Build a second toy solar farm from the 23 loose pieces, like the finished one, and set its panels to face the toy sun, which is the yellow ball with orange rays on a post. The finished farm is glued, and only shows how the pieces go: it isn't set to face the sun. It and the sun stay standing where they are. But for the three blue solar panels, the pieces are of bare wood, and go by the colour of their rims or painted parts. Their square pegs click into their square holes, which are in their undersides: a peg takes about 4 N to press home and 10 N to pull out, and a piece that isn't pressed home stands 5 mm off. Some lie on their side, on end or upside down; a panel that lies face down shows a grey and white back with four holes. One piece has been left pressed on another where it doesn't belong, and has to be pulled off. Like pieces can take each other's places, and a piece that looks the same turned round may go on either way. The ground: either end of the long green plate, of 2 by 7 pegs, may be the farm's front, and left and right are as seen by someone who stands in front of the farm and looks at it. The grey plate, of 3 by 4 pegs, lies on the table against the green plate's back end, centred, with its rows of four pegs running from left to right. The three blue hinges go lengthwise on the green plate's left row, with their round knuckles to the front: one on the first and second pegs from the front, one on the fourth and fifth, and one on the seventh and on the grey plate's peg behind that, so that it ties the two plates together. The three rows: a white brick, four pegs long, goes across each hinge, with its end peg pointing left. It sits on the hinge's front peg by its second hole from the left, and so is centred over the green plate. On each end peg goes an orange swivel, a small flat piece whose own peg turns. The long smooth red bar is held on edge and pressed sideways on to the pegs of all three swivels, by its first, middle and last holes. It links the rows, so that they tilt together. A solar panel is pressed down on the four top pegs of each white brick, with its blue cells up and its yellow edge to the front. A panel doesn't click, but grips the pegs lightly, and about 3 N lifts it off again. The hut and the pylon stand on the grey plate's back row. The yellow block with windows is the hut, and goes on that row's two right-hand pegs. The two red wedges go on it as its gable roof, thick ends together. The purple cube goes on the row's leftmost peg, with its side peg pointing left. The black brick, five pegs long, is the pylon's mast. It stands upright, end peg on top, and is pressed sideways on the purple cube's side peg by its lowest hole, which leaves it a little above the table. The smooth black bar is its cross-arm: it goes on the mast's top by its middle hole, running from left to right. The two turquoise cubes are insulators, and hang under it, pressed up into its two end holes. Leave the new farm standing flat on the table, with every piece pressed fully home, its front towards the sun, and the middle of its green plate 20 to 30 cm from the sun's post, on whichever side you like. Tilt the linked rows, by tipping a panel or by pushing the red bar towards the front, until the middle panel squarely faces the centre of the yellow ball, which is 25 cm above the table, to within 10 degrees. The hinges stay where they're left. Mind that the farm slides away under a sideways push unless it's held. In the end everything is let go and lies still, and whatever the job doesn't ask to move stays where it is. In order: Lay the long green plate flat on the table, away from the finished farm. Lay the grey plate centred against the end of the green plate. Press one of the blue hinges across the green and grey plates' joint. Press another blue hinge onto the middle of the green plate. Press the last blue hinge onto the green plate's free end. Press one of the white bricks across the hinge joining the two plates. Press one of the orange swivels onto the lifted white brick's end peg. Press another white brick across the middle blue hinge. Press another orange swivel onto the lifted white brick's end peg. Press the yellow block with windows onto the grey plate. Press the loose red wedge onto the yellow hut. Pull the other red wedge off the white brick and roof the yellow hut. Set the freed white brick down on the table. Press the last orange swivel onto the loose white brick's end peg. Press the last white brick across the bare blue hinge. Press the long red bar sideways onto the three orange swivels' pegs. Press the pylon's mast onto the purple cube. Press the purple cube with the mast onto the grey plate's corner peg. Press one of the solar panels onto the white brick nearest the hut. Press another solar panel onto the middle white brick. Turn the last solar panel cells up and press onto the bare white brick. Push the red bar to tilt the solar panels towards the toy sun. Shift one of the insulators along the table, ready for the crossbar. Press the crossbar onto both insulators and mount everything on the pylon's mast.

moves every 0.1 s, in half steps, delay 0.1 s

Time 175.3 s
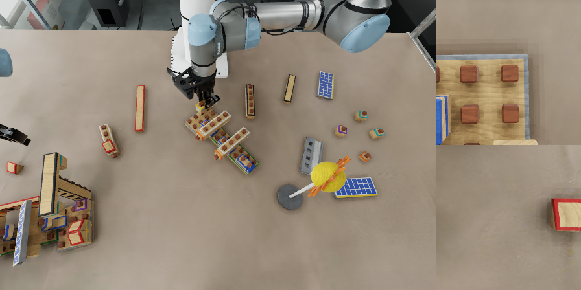C564 R347655324499600508403497525050 L493664373499600500433499574032

R432554479486502498500 L503504501
R460538486490502498500
R479524492495502498500
R488512499
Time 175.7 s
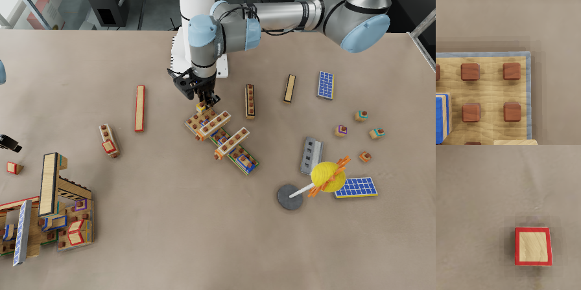C564 R337661321500600501403500526050 L493665373500600501433500574032

R495506503
R497504504
R499502503
hold
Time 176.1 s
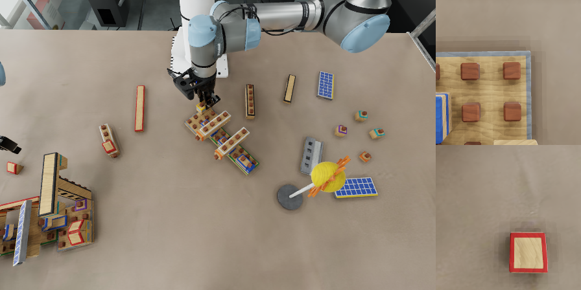C564 R336663320500600500403500526050 L493665373500600501433500574032

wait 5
L499500498
L500502496
L500504496498498501490
L500504496
L500504496
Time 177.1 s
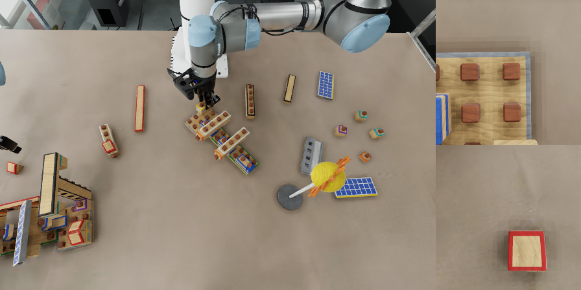C564 R336663321500600501404500526050 L493665373500600500433500574032

L503506496
L504508498
L504508498
L502508499
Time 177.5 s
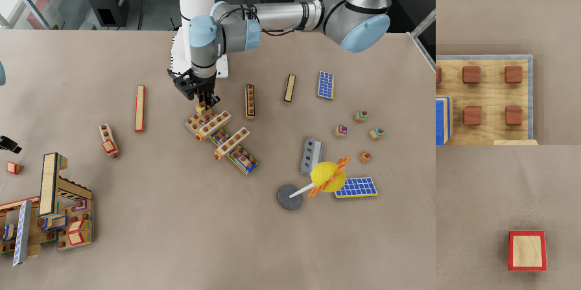C564 R336663321500600501403500526050 L493665372499600500432500573032

L502508499
L501506502
L501506502
L501506502
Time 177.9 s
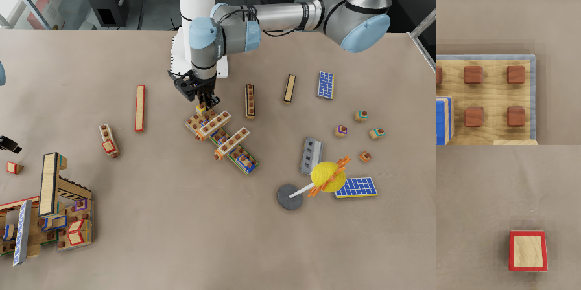C564 R336663321500600501403500526050 L493666372500600500432500573032

L501506502
L501506502
L503506501
L503506501
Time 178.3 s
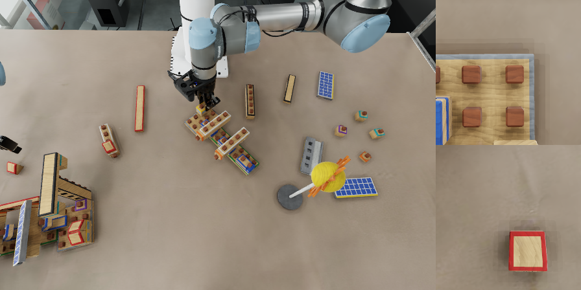C564 R336663321500600501403500526050 L493667372499600500432500573032

L500508500
L500506500
L500504500
hold
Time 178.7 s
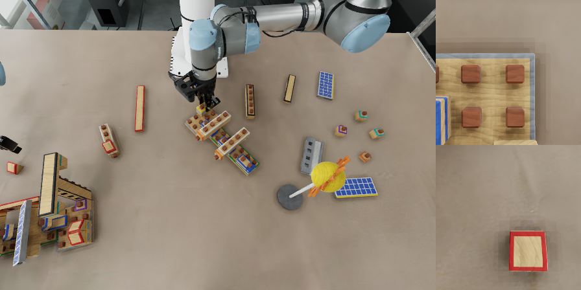C564 R336663321500600501403500526050 L493668372500600500432500573032

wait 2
L500502500
hold
L500504500
L500506500
L500506500
L503508501
L503508501
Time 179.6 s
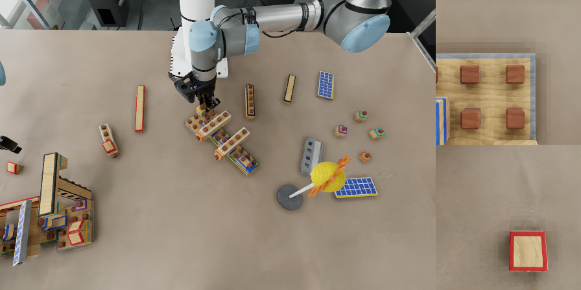C564 R336663321500600501403500526050 L493668372500600500432500573032

L503506501
L503506501
L503506501
L503506501
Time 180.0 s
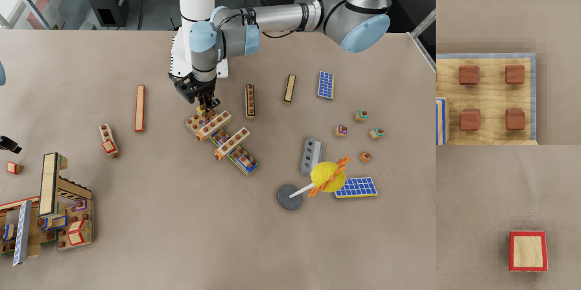C564 R336663321500600501403500526050 L493669372500600500432500573032

L503506501
L503506501
L500500500
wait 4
L500498500
L500496500
L500496500
L500496500
L500496500
L500496500
L500496500
L500496500
L500496500
L497496499
hold
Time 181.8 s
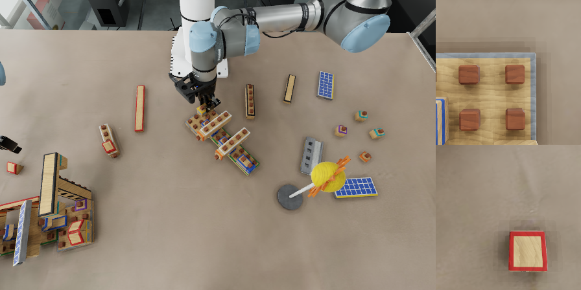C564 R336663321500600501403500526050 L494669372500600500432500573032

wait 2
L499502498
L499506498
L499506498
L499506498
L500506500500500500514
L500504500500500500511
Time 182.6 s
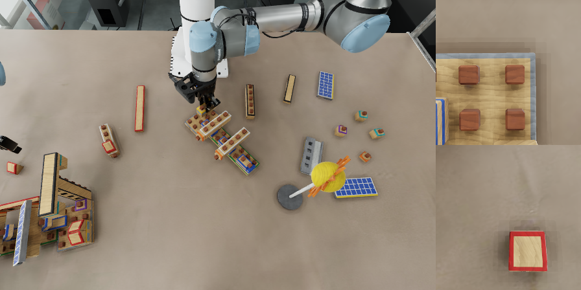C564 R336663321500600501403500526050 L493669372500600500432500573032

L500504500500500500511
L501502502500500500511
L503486501500500500508
L503470501
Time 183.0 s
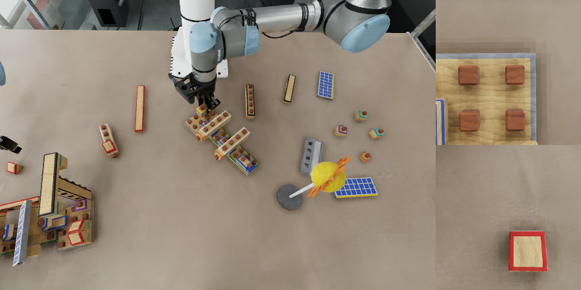C564 R336663321500600501403500526050 L493669372499600500432500573043

L503452501
L503440501
L503442501
L500448500
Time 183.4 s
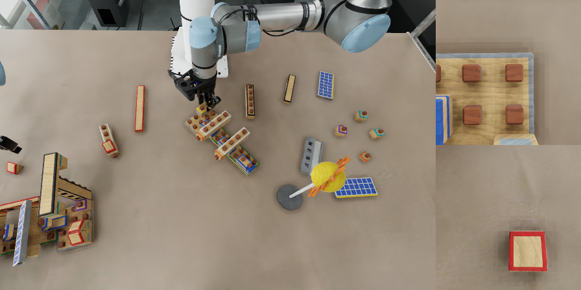C564 R336663321500600501403500526050 L493665372499600500432500573043

L500462500
L500476500
L500486500
L500492500
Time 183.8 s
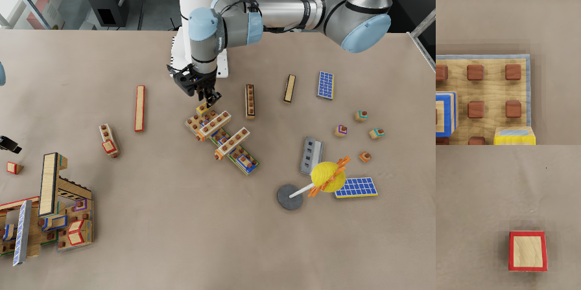C564 R336663321500600501403500526050 L493661372499600500432500573043

L500494500
L500494500
L502496499
hold
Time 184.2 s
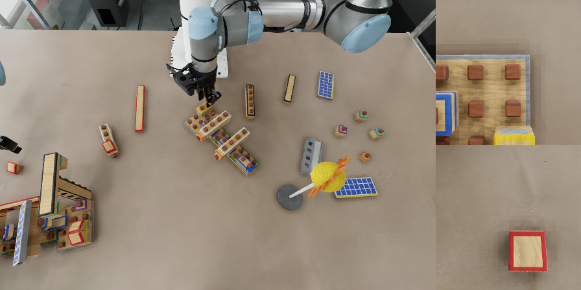C564 R336663321500600501403500526050 L493660372499600500432500573043

hold
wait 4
R494508478
R488518457
R482530433
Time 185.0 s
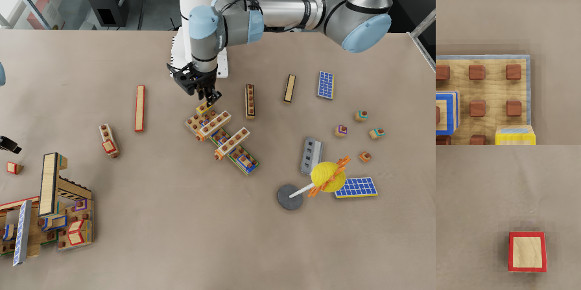C564 R336663320500600501404500526050 L494659372499600500432500573043

R480540416
R483556431
R488568448
R493566468
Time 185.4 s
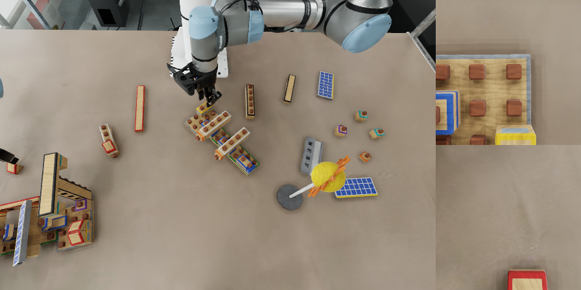C564 R334668312500600501404500526050 L494660372499600500432500573043

R497562484
R501546493
R501530497
R502518499
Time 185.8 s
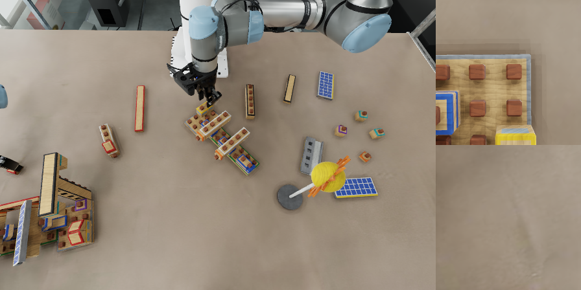C564 R333675309500600501404500526050 L494660372499600500432500573043

R502510499
R503506501
hold
hold
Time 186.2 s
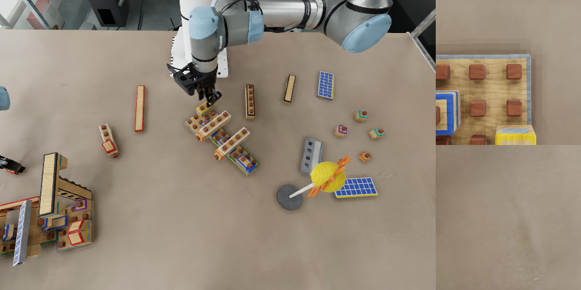C564 R333677309500600501404500526050 L494660372499600500432500573043

hold
R500496500498500501460
R500494500498500501460
R500496500500500500460
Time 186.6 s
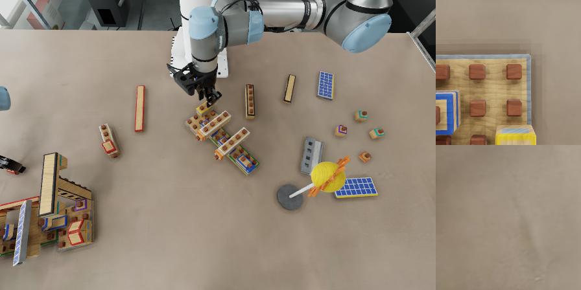C564 R333677309500600500403500526050 L494660372499600500432500573043

hold
R498498501501500502460
R498500501500500500469
R497500499500500500469
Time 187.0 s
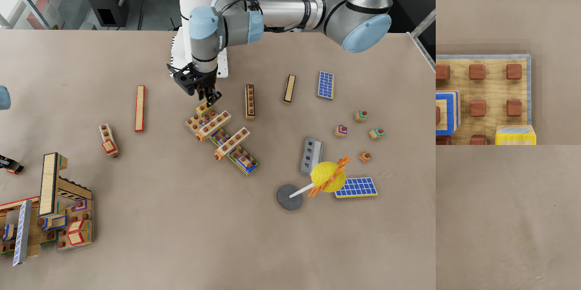C564 R333676309500600500403500526032 L494660372499600500432500573043

R499500498500500500469
hold
R499476498 L515486495
R499452498 L533474491
R515424504500486500490 L570452480500494500500
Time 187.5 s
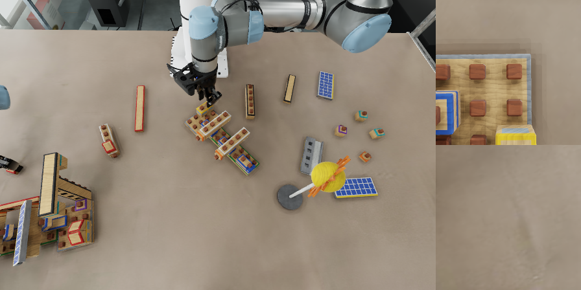C564 R333676309500600500403500526032 L494659372499600500432500573043

R529404510500470500490 L604434468500488500500
R575396531500446500490 L641422457500474500500
R617394546500426500490 L669414450500462500500
R659402564500412500490 L691418445500448500500
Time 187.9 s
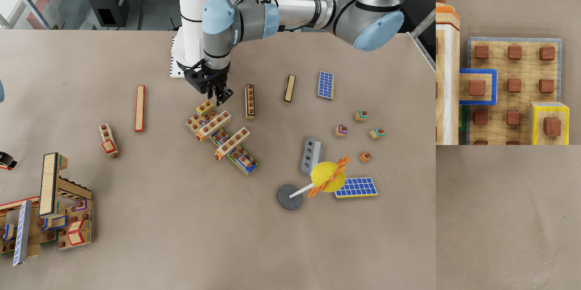C564 R337665310500600500401500516032 L505653369499600500429500570043

R689412576500402500490 L702422441500440500500
R709424584500400500490 L712432439500432500500
R717432589500400500490 L716440437500426500500
R725442592500400500490 L720452437501424502500
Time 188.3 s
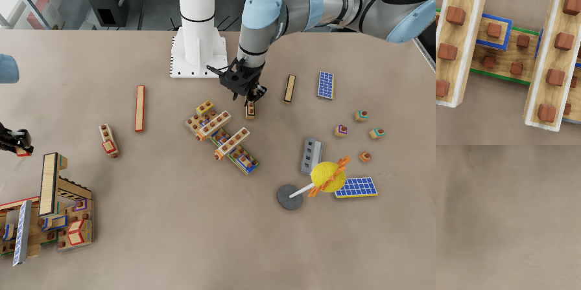C564 R358655318500600500403500477032 L528644362500600499414500552043

R730448592500400500490 L720460437501422502500
R731454594500402500490 L719474438501426502500
R733460593500402500490 L716484437501428502500
R733464595502404499490 L699498443500440500500
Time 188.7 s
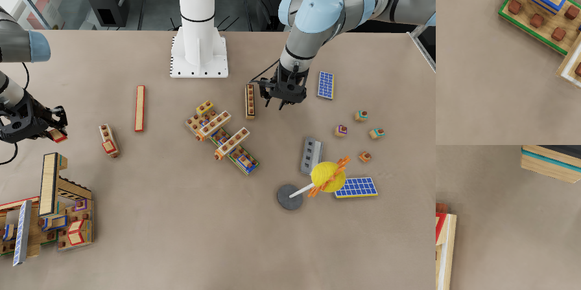C564 R385648328500600500420500440032 L554639354500600500403500522043

R733468595502404499490 L685508447500448500500
R733472595502404499490 L658518456500462500500
R733476595500404500490 L635522462500474500500
R734482597500402500490 L603522471500486500500
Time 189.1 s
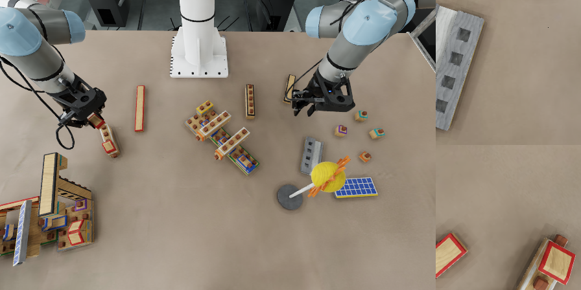C564 R412644339499600501450500414032 L576639348500600500400500500043

R734484597500402500490 L578520478500492500500
R734490597500400500490 L552514484
R734494597500400500490 L531510492
R733504595502400499490 L517506494
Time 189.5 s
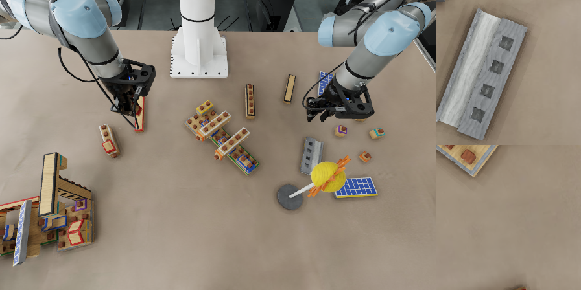C564 R440643350499600500488500401032 L587642345500600500400500496043

R731510594502398499490 L510504498
R717520587502402499490 L506502499
R702528583500404500490 L504500498
R669540570500414500490
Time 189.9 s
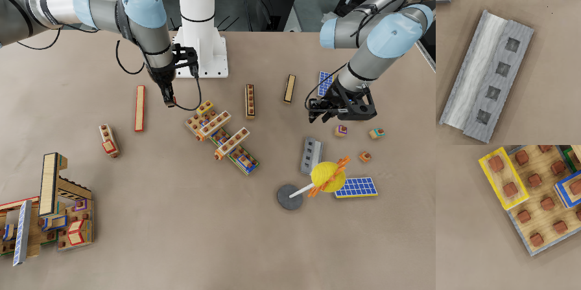C564 R467644360499600500530501405032 L588642344500600500400500495043

R639548560500422500490
R600550543500438500490
R568548532500450500490
R541536520500468500490
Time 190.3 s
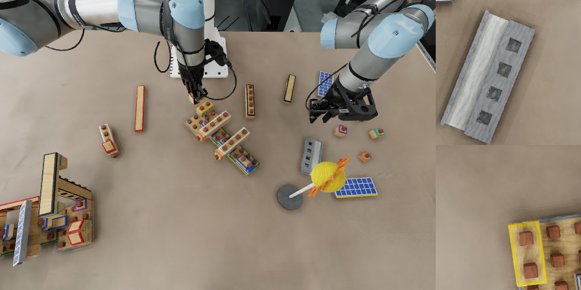C564 R485649367499600500559501419032 L588642344500600500400500495043

R524524513500480500490
R512514507500490500490
R507508506
R504504505
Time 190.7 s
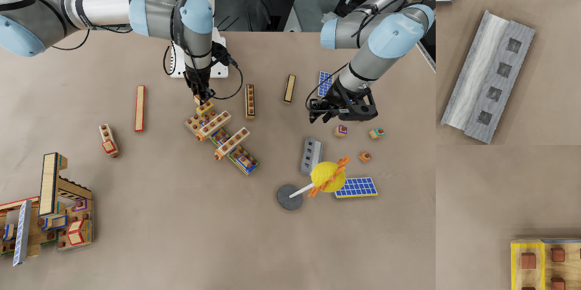C564 R488652369499600500567501426032 L588642344500600500400500495043

R504502505
R504500503
hold
hold
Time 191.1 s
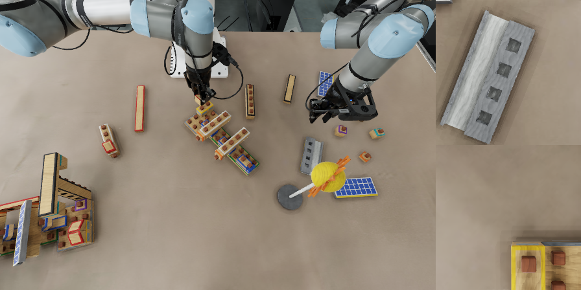C564 R489653369499600500568501426032 L588642344500600500400500495043

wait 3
R512510512
R525520524
R536534534
R541544540
R533546533
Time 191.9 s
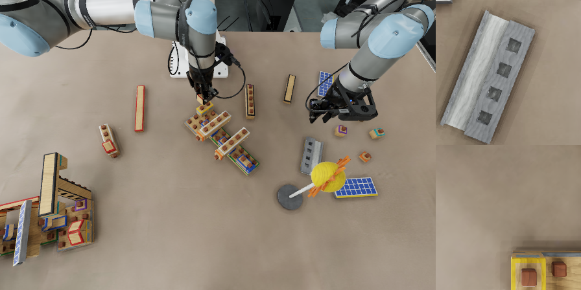C564 R491655372499600500568501426032 L588642344500600500400500495043

R524544522
R513532514
R507522506
R504512503
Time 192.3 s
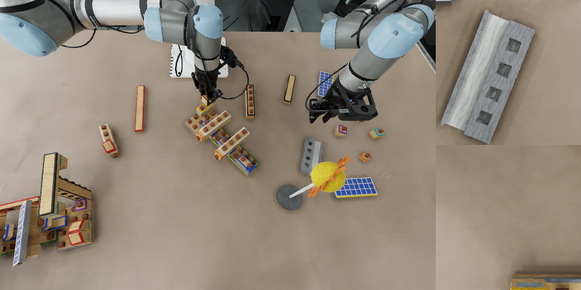C564 R494660375499600500568501426032 L588642344500600500400500495043

R501506502
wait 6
R499502498
R499504498
R499506498
R500508500
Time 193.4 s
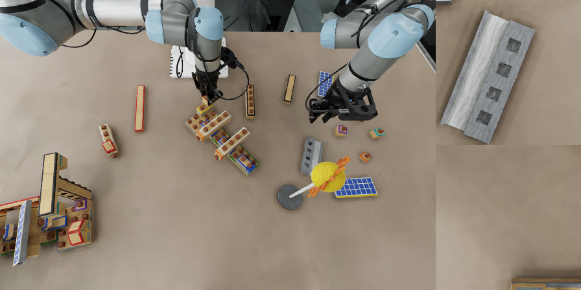C564 R495661375499600500568501426032 L588642344500600500400500495043

R500508500
R500506500
R500506500
R500506500
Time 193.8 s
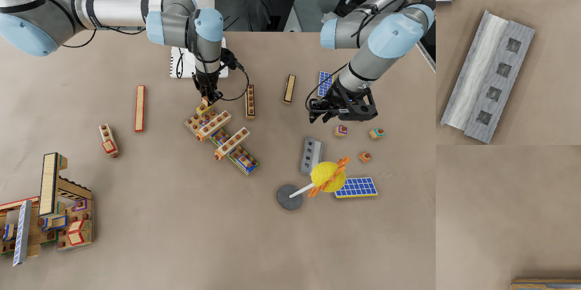C564 R495662375499600500568501426032 L588642344500600500400500495043

R497506499
R498506501
R497506499
R498506501
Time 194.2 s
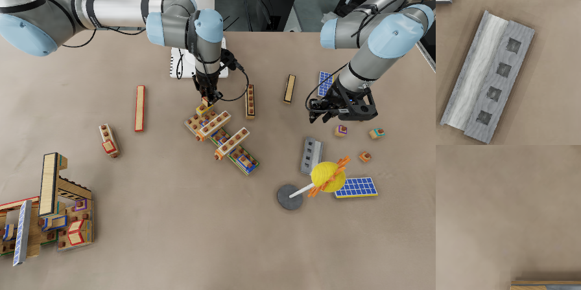C564 R495662375499600500568501426032 L588642344500600500400500495043

R500506500
R500504500
hold
hold
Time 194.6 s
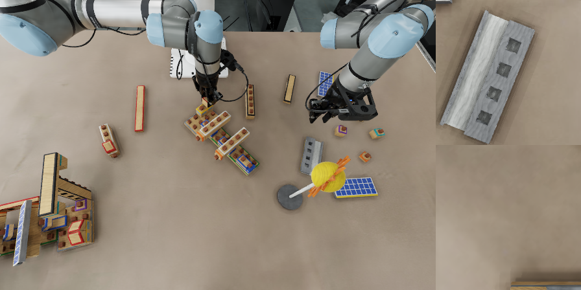C564 R495663375499600500568501426032 L588642344500600500400500495043

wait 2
R500502500
R498504501
R498506501
R497508499
R497508499
R497508499
R497508499
